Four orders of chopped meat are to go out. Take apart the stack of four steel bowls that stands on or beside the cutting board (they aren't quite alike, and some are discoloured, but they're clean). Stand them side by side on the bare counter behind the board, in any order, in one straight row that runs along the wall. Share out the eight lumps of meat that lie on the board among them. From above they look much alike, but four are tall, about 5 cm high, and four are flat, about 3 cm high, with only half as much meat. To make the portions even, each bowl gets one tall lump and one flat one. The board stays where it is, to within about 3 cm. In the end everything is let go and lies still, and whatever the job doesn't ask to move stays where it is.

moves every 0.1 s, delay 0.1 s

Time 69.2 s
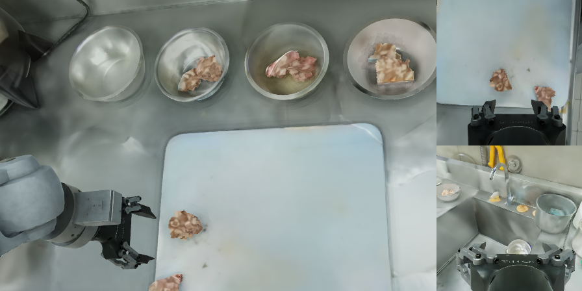C563 R652659268470558575593499538102e618632146 L407697280513599501500501400067e387545232

L495509453498498499500
L498505476e499499489
L501501490e497501493
L501500498
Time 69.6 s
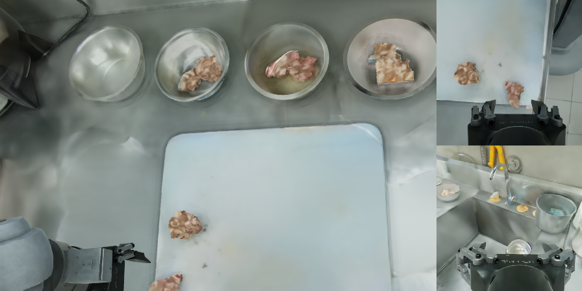C563 R652659268470558575593499538102e618632146 L404699265514599500502500400067e388542225

L500501497
L500501498
L500501498
L500501498
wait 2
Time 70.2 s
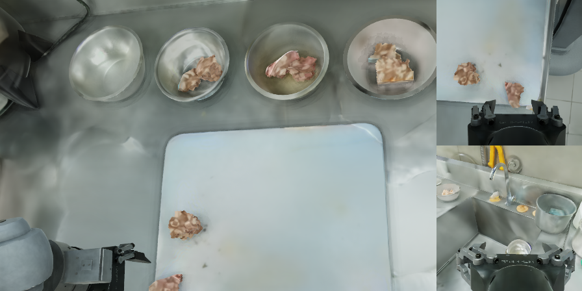C563 R652659268470558575593499538102e618632146 L404700265514599500502500400067e387543225

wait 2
L503518499
L506536499
L508534499
L504525502
